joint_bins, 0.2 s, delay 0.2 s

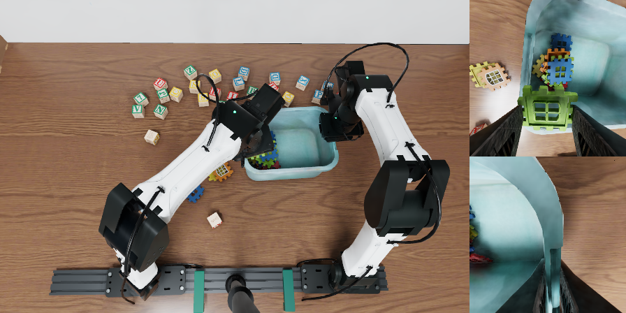R joints 1 112 91 -70 -1 -3, 364 -244 103, -1 1 -100, 6 -100 -1, 13. L joints -42 107 96 -62 1 -54, 315 -26 160, 21 -20 -96, 21 -95 24, 50. Camera 20 37 893, 35 -2 -94, -1 -100 2

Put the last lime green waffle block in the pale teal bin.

128 128 128 128 128 128 15 128 129 128 129 129 128 96
